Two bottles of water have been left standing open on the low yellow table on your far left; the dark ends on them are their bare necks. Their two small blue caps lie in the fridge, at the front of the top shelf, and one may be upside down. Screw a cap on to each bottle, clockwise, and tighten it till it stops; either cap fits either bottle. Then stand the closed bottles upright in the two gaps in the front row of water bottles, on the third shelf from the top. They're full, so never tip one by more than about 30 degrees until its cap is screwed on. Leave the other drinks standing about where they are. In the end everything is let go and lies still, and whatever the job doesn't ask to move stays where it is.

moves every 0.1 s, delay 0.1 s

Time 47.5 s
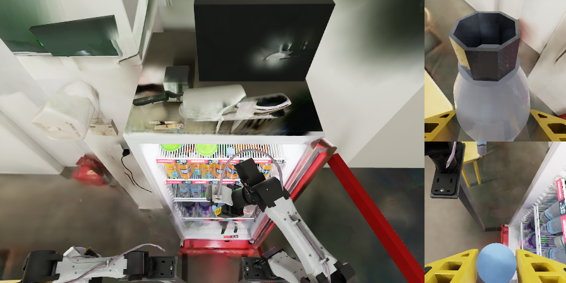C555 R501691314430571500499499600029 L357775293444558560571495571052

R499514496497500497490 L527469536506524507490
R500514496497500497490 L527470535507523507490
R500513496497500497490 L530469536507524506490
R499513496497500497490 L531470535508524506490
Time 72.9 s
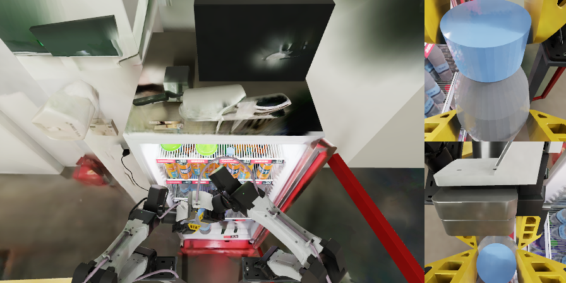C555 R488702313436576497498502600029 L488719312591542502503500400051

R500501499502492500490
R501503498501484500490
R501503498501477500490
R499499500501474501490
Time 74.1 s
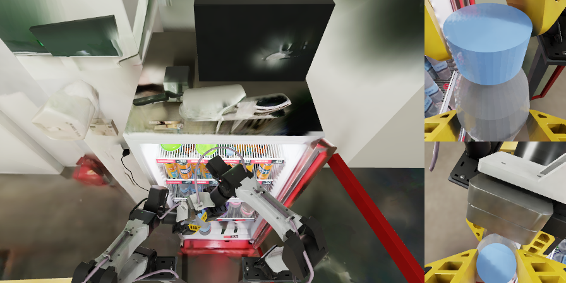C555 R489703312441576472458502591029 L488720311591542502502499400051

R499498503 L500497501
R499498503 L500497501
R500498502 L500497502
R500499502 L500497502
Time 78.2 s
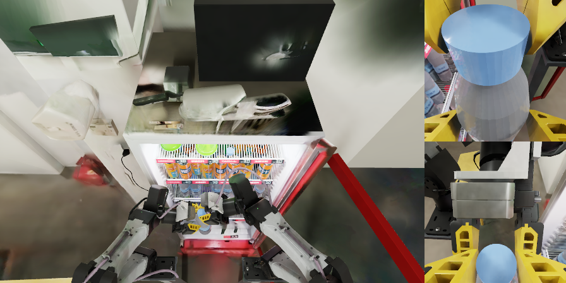C555 R488702312410543498498500600029 L488719311591542502502500400051

R500500500500500500472
R500498500
R500497500
R500494500
R500491500
R499487500
R499484501
R499481502
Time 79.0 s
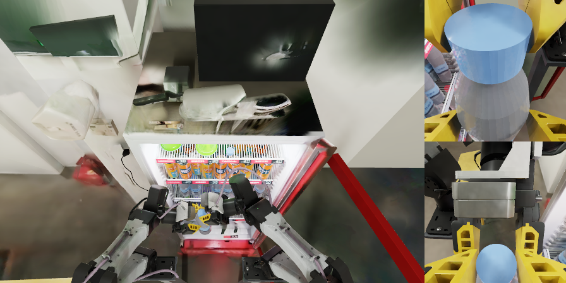C555 R488702312410544497498502600029 L488719311591541501501500400051

R499479503
R499478503 L499502502
R499478504503501502490 L499503502
R499479504504500502490 L498504503
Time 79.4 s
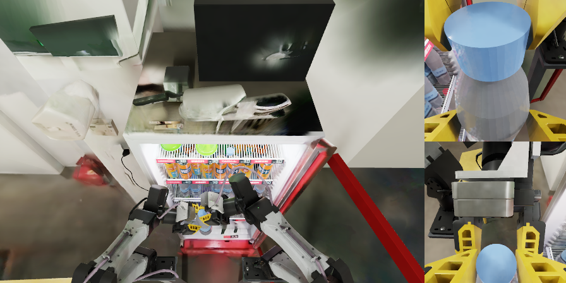C555 R489701312411545496498504600029 L488718311592540501500500400051

R499480503504500502490 L498504502
R498480503504500503490 L498504502
R498480503504500503490 L498504502
R498480503504500503490 L498504502
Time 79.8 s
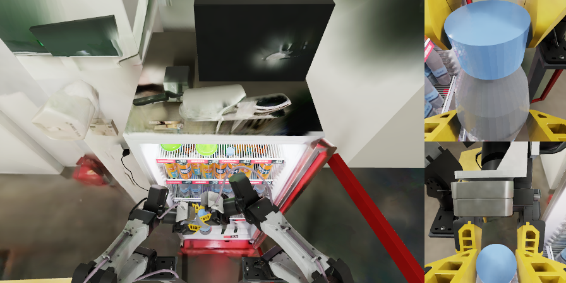C555 R489700312411545497498503600029 L488719311591540501501501400051

R498483502503499503490 L499502501
R498492500
R499502500 L502496496498502497490
R500505501 L503495496498503496490
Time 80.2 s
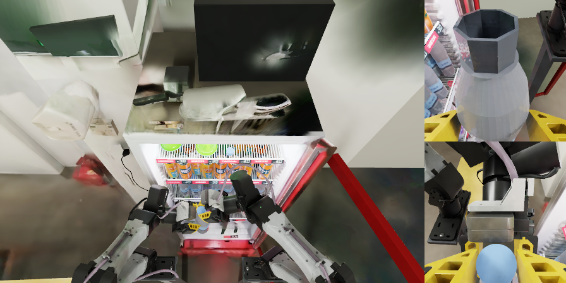C555 R488695312409542498497499600029 L487721312589545504504501400051

R500505501 L503495496499503496490
R500504501 L502495497499502496490
R500504501 L502495498500502497490
R500503501 L501497499
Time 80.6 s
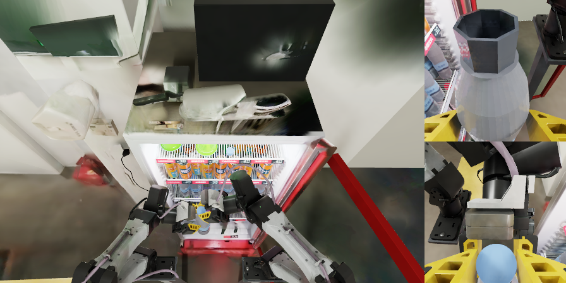C555 R488695312409542497497500600029 L488720311591542502502499400051

R500502501
hold
hold
hold
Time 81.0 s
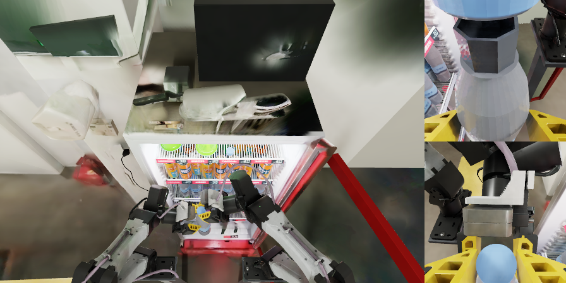C555 R488696312410542497497501600029 L488719311591541501502499400051

R506498500
R511496501
R520488502
R524479502505499502490
R527474504508500503490
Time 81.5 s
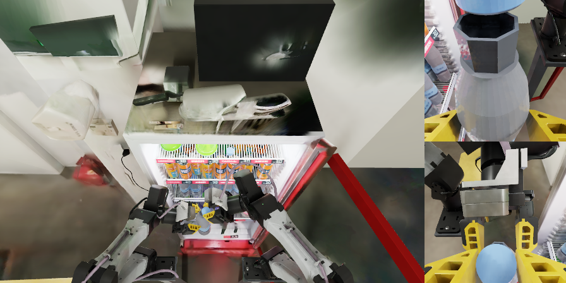C555 R495697313412547497502509600029 L488719311591541501501499400051

R528472506510501504490
R523475512511508503490
R517480518511513502490
R515484520508518501490
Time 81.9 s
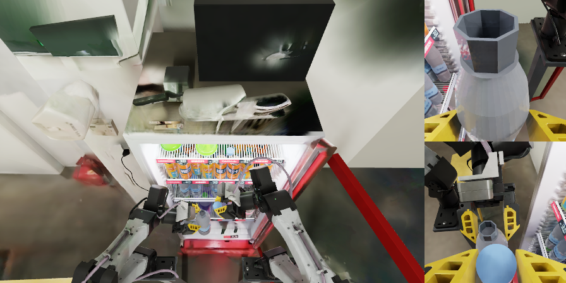C555 R503690316411545508510502599029 L488719311591541501501499400051

R517491523502523499490
R520497524498526499490
R521502525496528498490
R523507525495529499490
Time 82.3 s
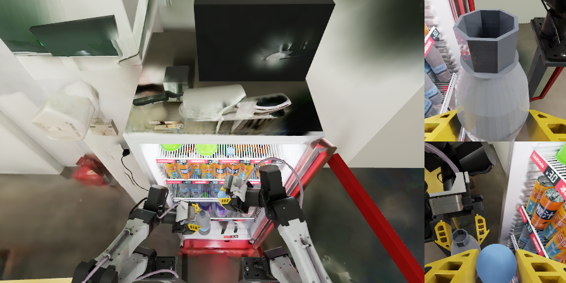C555 R507684324415542531532495595029 L488719311591541501501499400051

R524510525494530499490
R526510526494531499490
R527510526495531499490
R529510527496531500490
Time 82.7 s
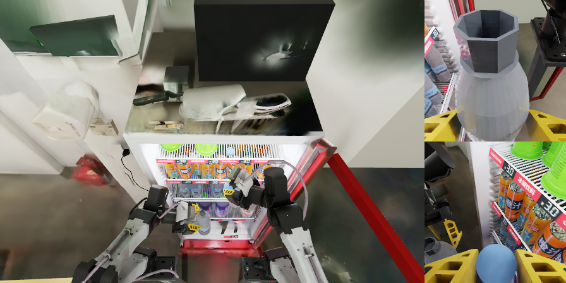C555 R513683331426543552556497583029 L488719311591541501501499400051

R530510526496531500490
R530510525497531501490
R531510525498532501490
R533510524498532501490
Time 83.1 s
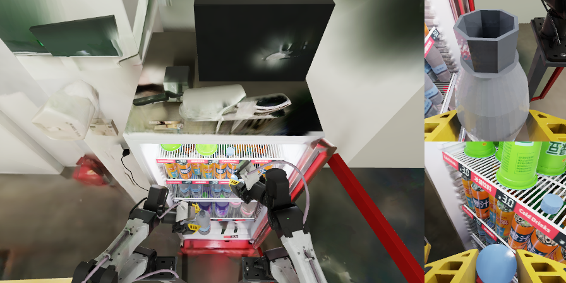C555 R520682339443542571577498563029 L488719311591541501501500400051

R533510523498531501490
R533509522499531501490
R532510520499530501490
R525512514498524500490
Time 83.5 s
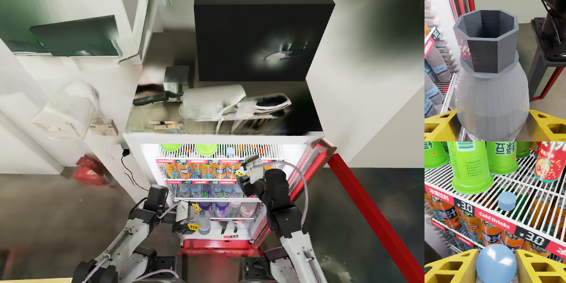C555 R528681345463539584591499541029 L488719311591541501501500400051

R524512512498521500490
R522511511499519500490
R520510510500518500490
R517510508499516500490
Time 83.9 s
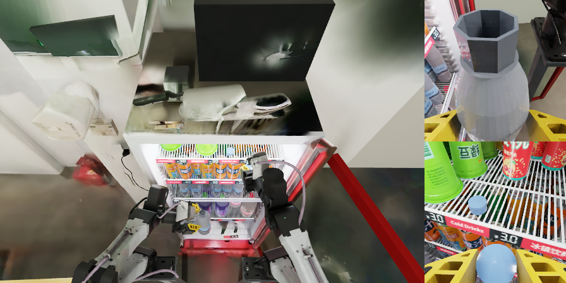C555 R533682349478540589597500524029 L488719311591541501501500400051

R514511506499512500490
R514508505500511500490
R513508505500511500490
R514509505499512499490
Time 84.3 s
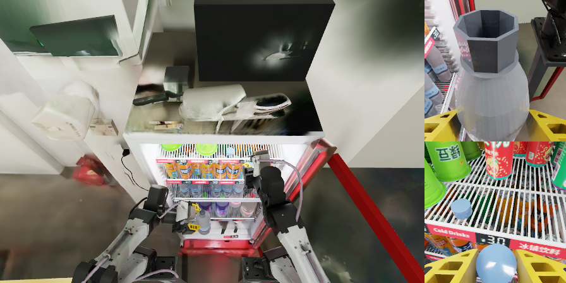C555 R535682351486540591599501515029 L488719311591541501501500400051

R513509505500511499490
R510507503500509499490
R507506501500506499490
R505507500499505499490
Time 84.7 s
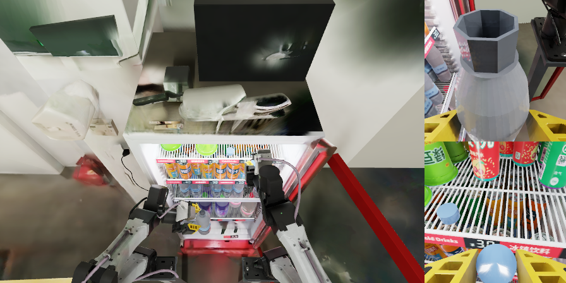C555 R538683353492540591600501508029 L488719311591541501501500400051

R504507500500504499490
R504507500500503499490
R504507499500503499490
R503507499
